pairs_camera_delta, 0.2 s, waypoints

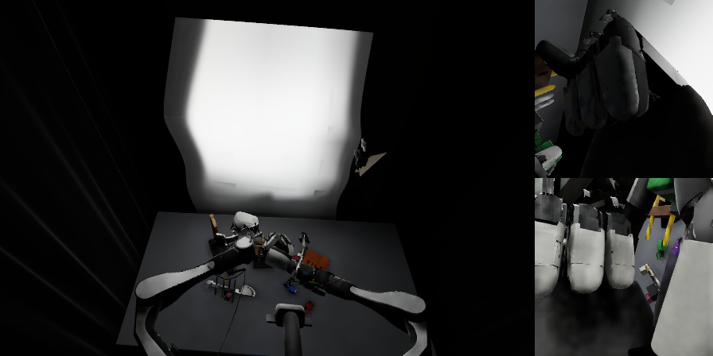R 37 228 1084, -15 -32 94, 96 17 21, 17, tips 32 95 73, 33 52 79, 25 75 10, 40 75 -2, 55 74 -17. L -88 249 1111, 33 62 71, -4 -74 67, 19, tips 35 -95 68, 35 -49 70, 16 -73 11, 30 -72 -4, 44 -72 -18. Camera 1166, 3 -68 -73

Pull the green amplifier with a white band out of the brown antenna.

R: position x=+1 y=-1 z=-1 rotation rx=+0.0 ry=-0.1 rz=+0.2 grip=-9 thumb thumb_x=+0 thumb_y=+0 thumb_z=+0 index index_x=+0 index_y=+0 index_z=+0 | L: grip=-11
